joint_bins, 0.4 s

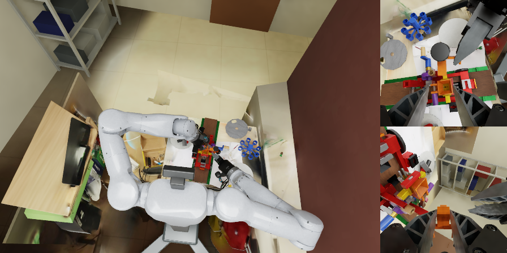R joints 3 13 -55 -134 -57 7 -14, 306 -152 204, 71 63 -32, 3 43 90, 15. L joints -16 -64 22 -110 -68 37 -21, 342 -98 238, 8 -48 -87, -96 19 -20, 33. Camera -155 -47 1355, 48 3 -88, 10 -99 2

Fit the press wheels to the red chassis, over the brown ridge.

128 125 126 126 122 135 127 0 128 128 128 128 128 128 128 98
